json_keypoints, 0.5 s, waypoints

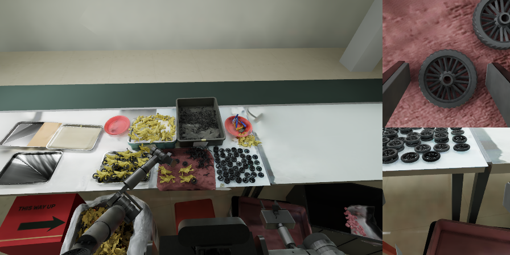R 368 -422 77, 93 -1 -37, -3 -100 -3, 80. L 711 162 18, 35 -22 -91, -55 -84 -1, 52. Camera -98 61 1214, 69 -4 -72, -5 -100 1
{"right": {"points": [256.8, -421.0, 121.2, 369.6, -372.5, 78.4, 367.1, -472.2, 75.2]}, "left": {"points": [669.1, 188.4, 127.0, 691.9, 131.8, 17.7, 731.0, 191.7, 18.2]}}

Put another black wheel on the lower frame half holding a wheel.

{"right": {"points": [256.8, -421.1, 121.0, 369.6, -372.5, 78.4, 367.1, -472.2, 75.1]}, "left": {"points": [669.5, 186.6, 126.5, 696.1, 136.6, 17.1, 726.3, 183.1, 17.3]}}
